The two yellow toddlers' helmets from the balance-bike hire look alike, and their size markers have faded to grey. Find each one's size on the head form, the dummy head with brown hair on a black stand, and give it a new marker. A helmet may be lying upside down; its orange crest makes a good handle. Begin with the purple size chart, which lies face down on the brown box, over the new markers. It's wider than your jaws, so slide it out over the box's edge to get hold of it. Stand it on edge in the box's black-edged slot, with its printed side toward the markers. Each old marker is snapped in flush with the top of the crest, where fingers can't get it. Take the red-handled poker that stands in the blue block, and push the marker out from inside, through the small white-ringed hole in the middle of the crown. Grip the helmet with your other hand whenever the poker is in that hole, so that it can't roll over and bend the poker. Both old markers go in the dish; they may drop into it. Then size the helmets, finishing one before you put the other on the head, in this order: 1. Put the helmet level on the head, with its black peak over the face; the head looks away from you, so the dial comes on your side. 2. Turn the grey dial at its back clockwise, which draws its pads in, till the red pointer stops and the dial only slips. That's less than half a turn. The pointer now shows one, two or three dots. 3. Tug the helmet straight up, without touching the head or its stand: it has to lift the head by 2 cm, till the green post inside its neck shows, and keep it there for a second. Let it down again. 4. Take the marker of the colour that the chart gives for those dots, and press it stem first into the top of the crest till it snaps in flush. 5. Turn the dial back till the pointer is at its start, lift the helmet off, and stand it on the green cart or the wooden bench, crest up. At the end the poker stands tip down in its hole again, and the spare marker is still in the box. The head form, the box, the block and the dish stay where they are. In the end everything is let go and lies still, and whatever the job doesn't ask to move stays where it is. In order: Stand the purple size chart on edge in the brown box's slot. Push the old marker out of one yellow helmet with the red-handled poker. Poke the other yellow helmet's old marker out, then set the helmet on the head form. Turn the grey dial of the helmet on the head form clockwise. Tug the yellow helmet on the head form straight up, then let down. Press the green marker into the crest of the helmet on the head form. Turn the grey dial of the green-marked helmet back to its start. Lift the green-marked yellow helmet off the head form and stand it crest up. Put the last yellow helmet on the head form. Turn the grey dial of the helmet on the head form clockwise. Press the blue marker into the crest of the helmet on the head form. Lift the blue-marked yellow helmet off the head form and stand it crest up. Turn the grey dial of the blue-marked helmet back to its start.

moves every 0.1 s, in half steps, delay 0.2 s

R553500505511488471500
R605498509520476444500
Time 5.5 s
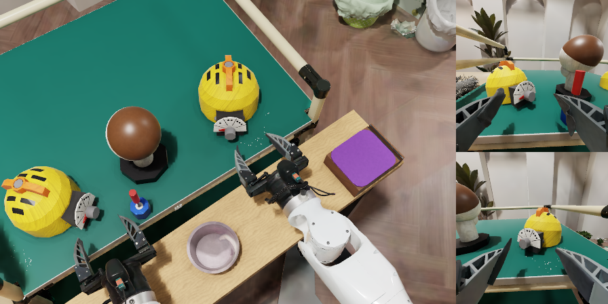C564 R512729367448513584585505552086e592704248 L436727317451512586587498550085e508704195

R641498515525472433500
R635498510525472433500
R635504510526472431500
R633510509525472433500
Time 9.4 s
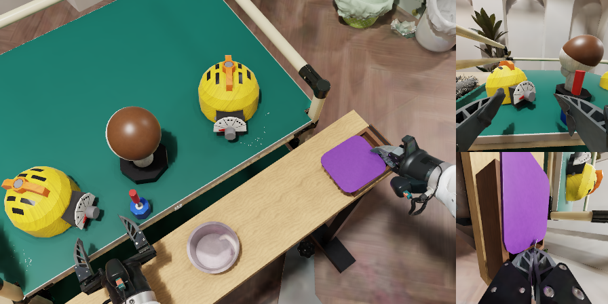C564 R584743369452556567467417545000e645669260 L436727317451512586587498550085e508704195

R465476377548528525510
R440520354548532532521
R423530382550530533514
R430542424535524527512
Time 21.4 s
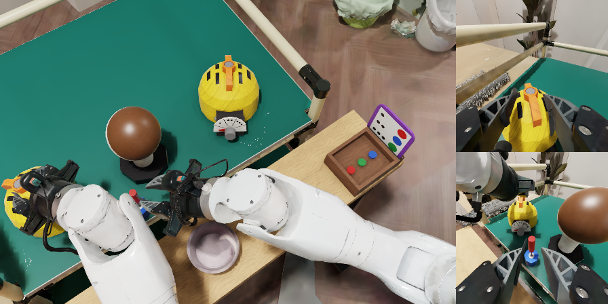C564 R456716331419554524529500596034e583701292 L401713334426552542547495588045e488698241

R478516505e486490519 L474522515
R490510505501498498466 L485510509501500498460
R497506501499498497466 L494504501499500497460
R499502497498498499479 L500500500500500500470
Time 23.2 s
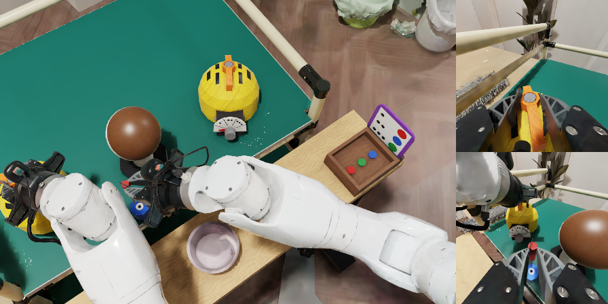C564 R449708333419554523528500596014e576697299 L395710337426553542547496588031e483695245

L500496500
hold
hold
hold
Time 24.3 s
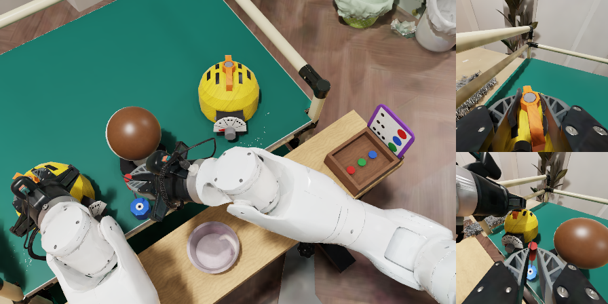C564 R453701334417551522527502596014e580696299 L408706333443551564568485572031e484701230

R611486507494498522490e642472484 L592484442517552476490e462496383
R612488506495498520490 L586496457516544463490e463490411
R610488505494498522490 L578508461510540454490
R610490505494498522490 L573518473505536442490
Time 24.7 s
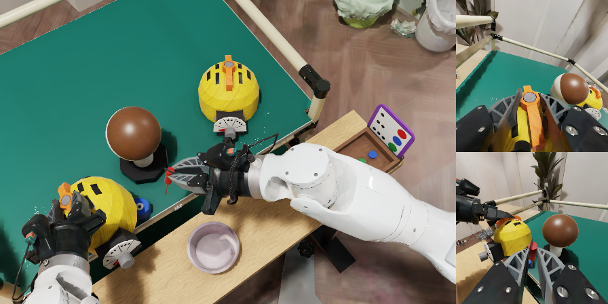C564 R474696335409536519524511597014e606693296 L430701323483545588585462535031e479704206

R612490506495498520490 L568528478502532436490
R612492506495498520490 L565538482499526433490
R612492506495498520490 L571540485498522428490e461476471
R612494506495498520490 L574544487496514427490e485488479
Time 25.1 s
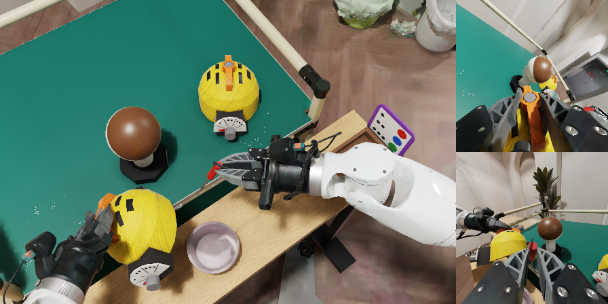C564 R495692336403520515519519596014e627684287 L446703318524537590567427512031e471700195

R612494508495498520490 L571548488492508429490
R608494508493500519490 L578548492489500427490
R605494509493500519490e520488437 L580546496487494426490e531508479
R587498500494500517490e510496445 L586548497484486427490e532502463
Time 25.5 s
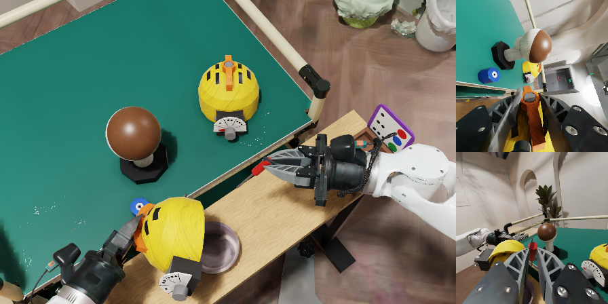C564 R517688336401504512512525596014e639675276 L461711316547520586523403511031e470698191

R570500496496500514490 L587558493478482430490
R541504483498498511490 L593556494476478429490
R522510476497500508490 L593552498476474429490
R497514463 L586546497478476432490e580504477
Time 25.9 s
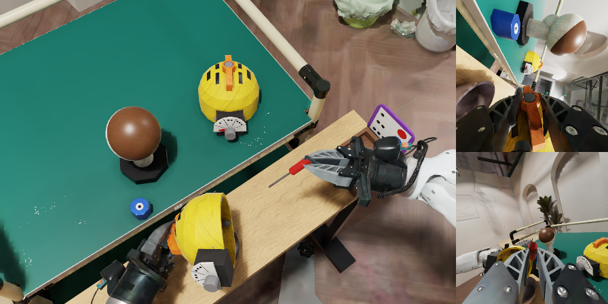C564 R532687336401492511508530595014e642674266 L477721316543507590470407522031e479700186

R479518454 L579540497481480439490e574500482
R468518452499498502490 L555526499488486459490
R467518451 L538516500491490473490
R479510469 L515506498497496486490
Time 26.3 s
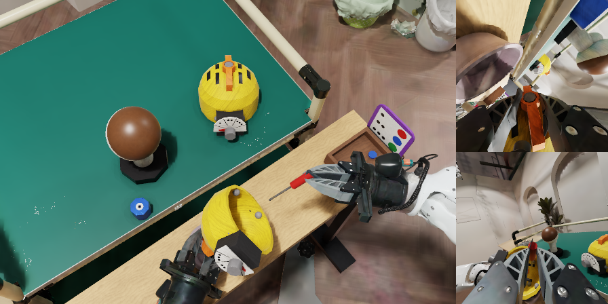C564 R531690328401489511507531595014e641675261 L494730316530506595429435526031e495701183

R492502486 L508498498
hold
hold
hold
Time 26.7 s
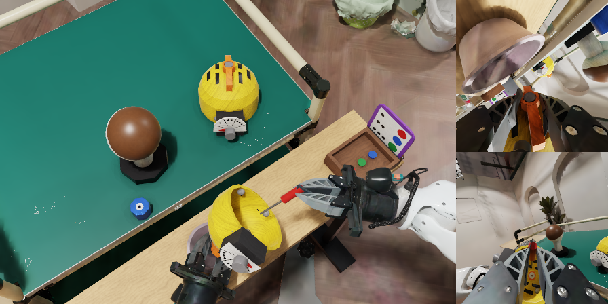C564 R528692324401489511507531595014e641675260 L496731315529506596424440526031e498701182

hold
hold
hold
R478526494
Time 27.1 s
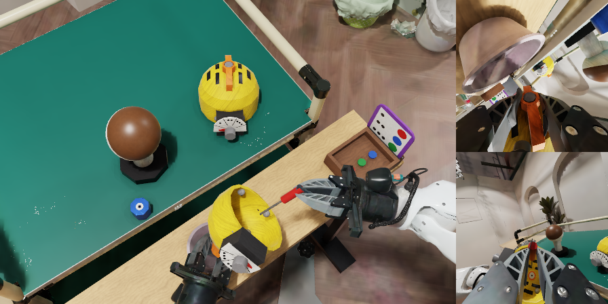C564 R528692324401489511507531595014e640676260 L496731315529505596424440526031e498701182

R456552487
R447560486
R447556486
R457544490498500503490
R466534493
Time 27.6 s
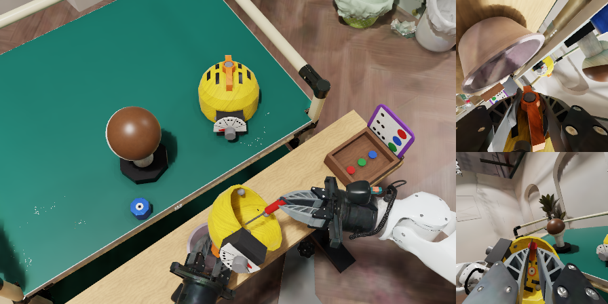C564 R520702321401489510507531595014e636681261 L496731315529505596424440526031e498701182

R482518498
R494504501
hold
hold
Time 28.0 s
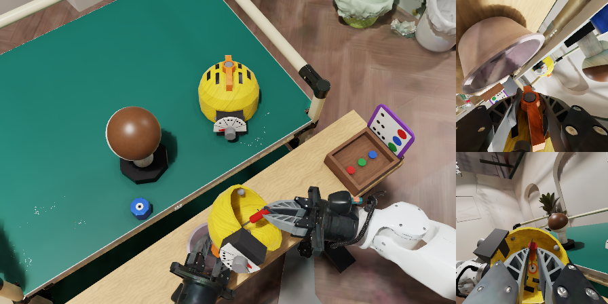C564 R515707320401488511506532594014e632687262 L496731315529505596424440526031e498701182

R494504501
R491508499501502498490
R491508499
R492508497
R489508498
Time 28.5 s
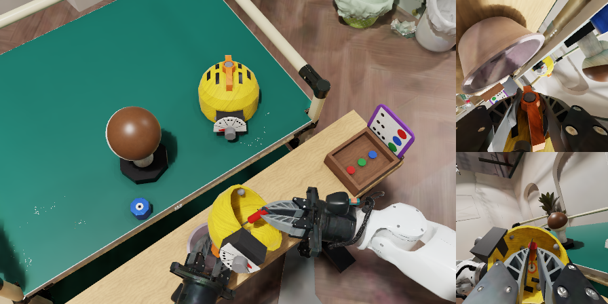C564 R514709320401489511507532595014e631687261 L496731315529505596424440526031e498701182

R493508500
R493506500
R494508499
R494506499
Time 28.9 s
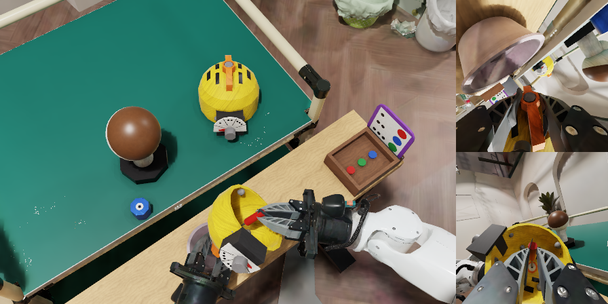C564 R512710319401489511507532595014e630688261 L496731315529505596424440526031e498701182

R493506500
R491508499
R489510498
R493508500
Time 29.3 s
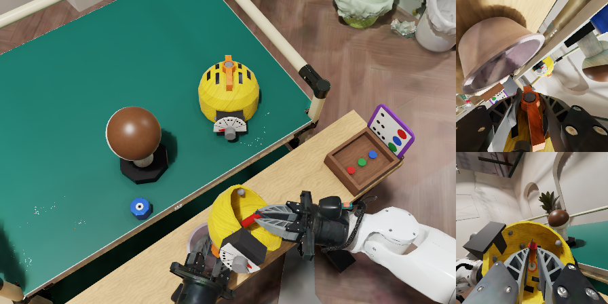C564 R511711319401489511507532595014e629689261 L496731315529505596424440526031e498701182

R497504501
R498504499
hold
hold
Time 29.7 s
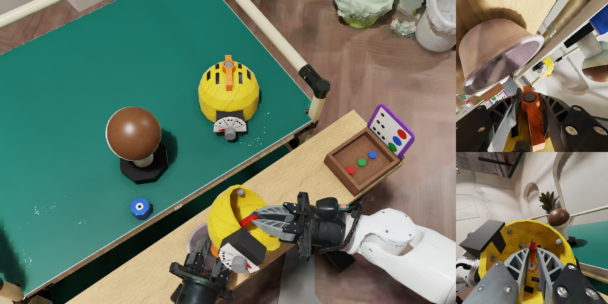C564 R510712319401488511507532595014e628690262 L496731315529505596424440526031e498701182

hold
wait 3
R497500501
R494504501
R493506500
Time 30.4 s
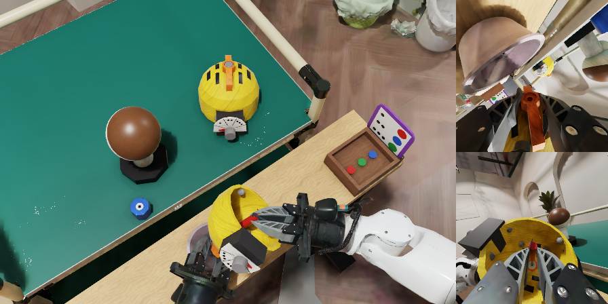C564 R509713318401489511507532595014e627690261 L496731315529505596424440526031e498701182

R493504500
R496502500
hold
R510488504
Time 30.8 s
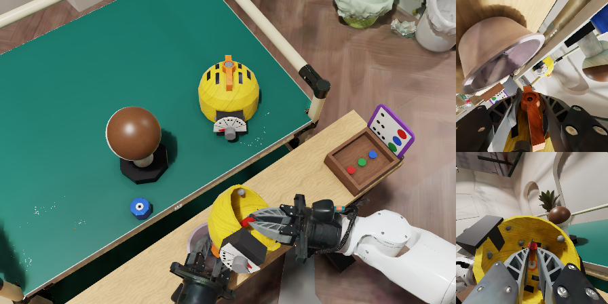C564 R508714318401489511507532595014e627691262 L496731315529505596424440526031e498701182

R517478506
R525472509
R530468509
R540456511
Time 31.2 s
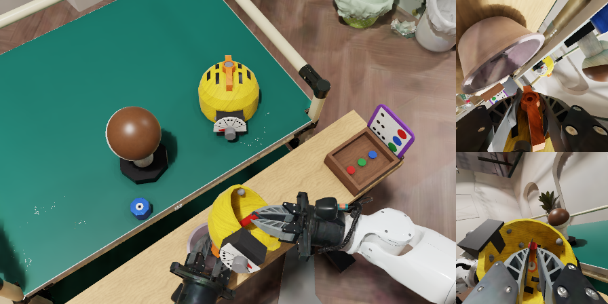C564 R510712319401489512507532594014e628689262 L496731315529505596424440526031e498701182

R548448511
R558438512
R564430514
R562434515
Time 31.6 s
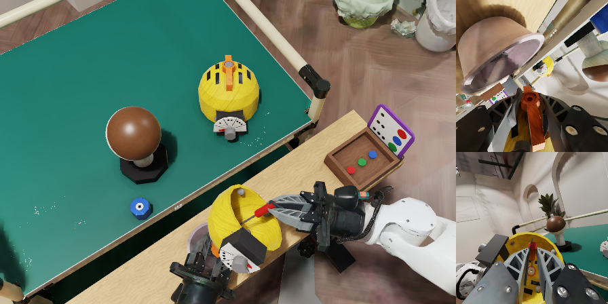C564 R518703322401488512508532594014e635683261 L496731315529505596424440526031e498701182

R555440513
R540458508
R526472504
R512488500
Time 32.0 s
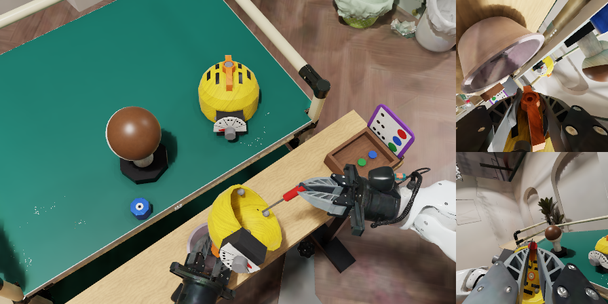C564 R531689325401489512508532594014e642674259 L496731315529505596424440526031e498701182

R503494499
hold
hold
hold
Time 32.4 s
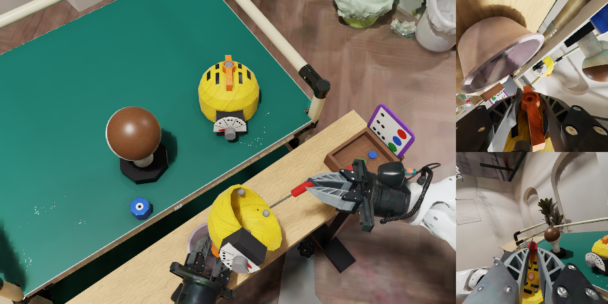C564 R532688326401489512508532594014e643672259 L496731315529505596424440526031e498701182

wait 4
L465480495505500534490
L429460489510502567490
L405444486513502578490
L407444487513502578490
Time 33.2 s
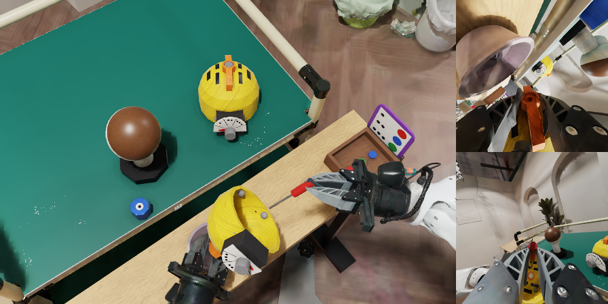C564 R532688326401489511507532595014e643672259 L492729315528508596435428525031e496701181

R448508503503502488490 L409444488514502579490
R399516508507502474490 L410444489514502579490
R373508504510500473490 L410446489511502577490
R375506505510500473490 L409446491508500578490
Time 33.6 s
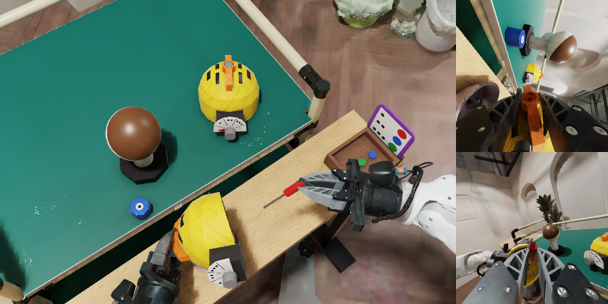C564 R526690327401496513512530595014e642673262 L474719312523515596486403518031e485697176

R373506504510500473490 L406450496502496577490
R372504505511500474490 L408452500496492575490
R369502506510500476490 L407456506488488573490
R368502508509502475490 L408458511482484571490
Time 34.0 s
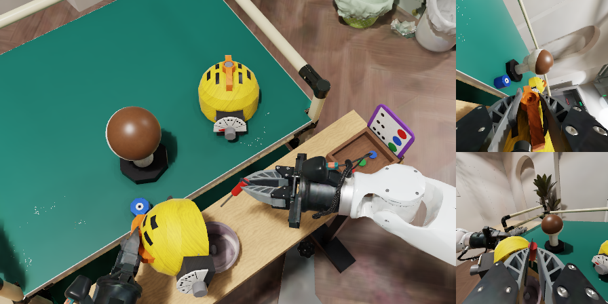C564 R501695329403518515519522596014e633681279 L456711310512523596540410517031e474693174

R367504510509502475490 L407460518478478569490e463500533
R368502508510500476490 L411462522475474567490e464508551
R370504509510500473490 L415468532474474561490
R369506511510502473490 L415472539474476557490
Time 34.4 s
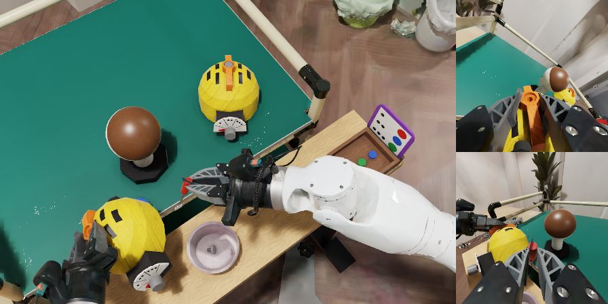C564 R473699331410539519525511596014e605694294 L434705312479540589576450541031e464691180

R389510509509502477490 L411488553476482542490
R411520506507502481490 L411502565478488529490
R451536507505502489490e455482527 L405516578480492518490
R479542503e496486521 L404526587483496508490
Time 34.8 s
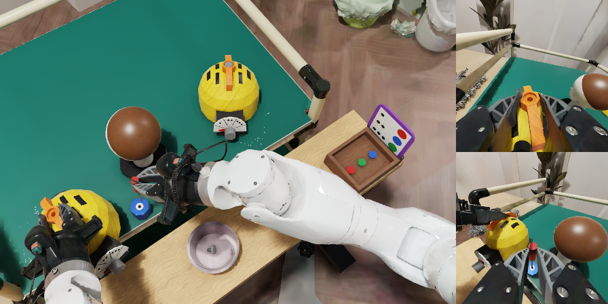C564 R453702332417552522527502596014e582696301 L419704320457546578581482556031e457692194

R500532507 L424536570486498503490
R499510502 L443542550491498504490
L471542524
Re503488518 L488534509
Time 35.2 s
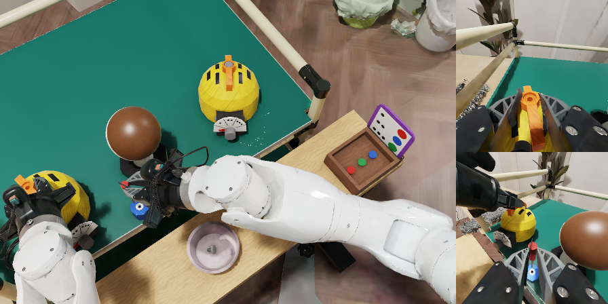C564 R449708332419554523528500596014e578694304 L403711334452552571581493559031e451689212

Re505484522 L494522501
R500500504 L496516500
L496506500500500500514
L497504498500500500514
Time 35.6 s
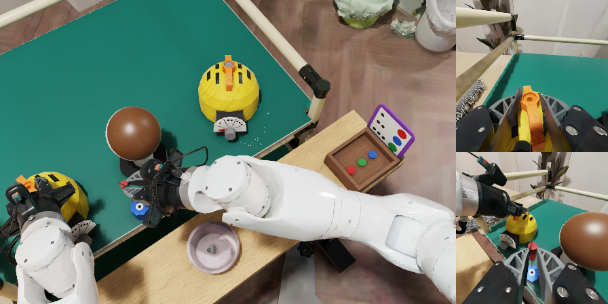C564 R449708333419554524528499596014e578692306 L401717336452553570581495559031e451689215

L497504498500498500513
L495502497
L495502497
L495502497
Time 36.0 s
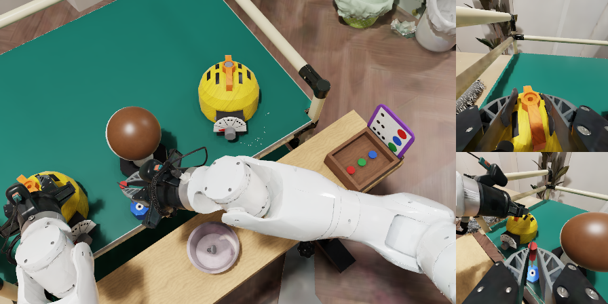C564 R449708332419554523527500596014e578692306 L401717336452553570581494559044e451689215

L497502498
L507484481
L519466465
Re505488515 L527454460501502503500
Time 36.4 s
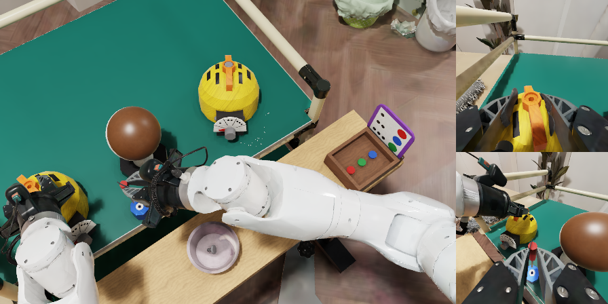C564 R449708332419554523528500596014e578692306 L401717336452553570580494560044e451689214

Re506484520 L527454460
L517474476e509508477
L505490491e509508494
L504502500
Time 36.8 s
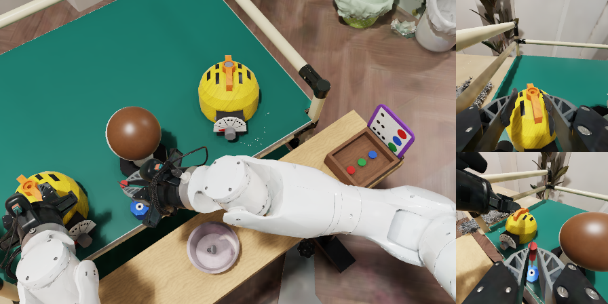C564 R449708333419554524528499596014e579690308 L405709328451552570580495559044e451690207

hold
hold
hold
hold
